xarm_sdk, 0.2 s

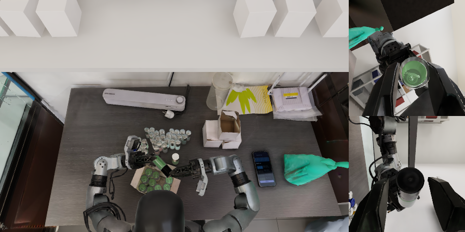R 198 -18 246, -19 98 -3, 2 3 100, 41. L 253 43 246, 0 -91 41, -36 38 85, 29. Camera 53 -16 1038, 42 -1 -91, 0 -100 1
right.set_servo_cartesian([198.3, -17.9, 246.3, 91.7, -1.3, -169.1])
right.set_gripper_position(428)
left.set_servo_cartesian([252.7, 43.1, 246.5, 64.6, -19.3, 8.8])
left.set_gripper_position(300)

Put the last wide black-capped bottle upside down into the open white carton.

right.set_servo_cartesian([192.2, -31.8, 245.7, 91.9, -3.7, -169.7])
right.set_gripper_position(437)
left.set_servo_cartesian([254.6, 45.1, 247.0, 64.7, -20.0, 8.4])
left.set_gripper_position(0)
